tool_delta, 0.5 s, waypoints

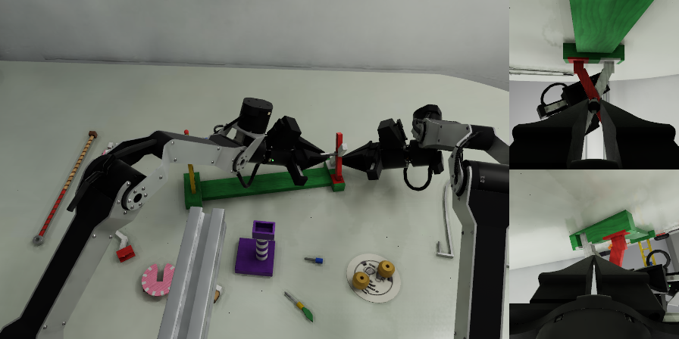R 198 662 619, -86 43 26, -40 -26 -88, 0. L 142 624 597, 90 37 23, -25 0 97, 12. Camera 708, 0 75 67, 100 0 0

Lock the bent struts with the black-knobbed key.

R500500500500500500500 L500498504501500500488
